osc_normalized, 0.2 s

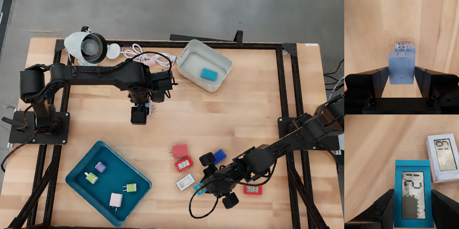R -206 -115 39, -28 52 -81, 88 48 0, 33. L 72 114 97, 0 0 -100, 100 -3 0, 45. Camera -229 -3 999, 28 1 -96, 2 -100 -1

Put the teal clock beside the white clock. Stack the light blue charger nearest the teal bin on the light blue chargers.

[-0.004, 0.001, -0.032, 0.001, 0.001, 0.020, 1.00, 0.034, 0.012, -0.004, 0.013, -0.002, 0.021, 1.00]
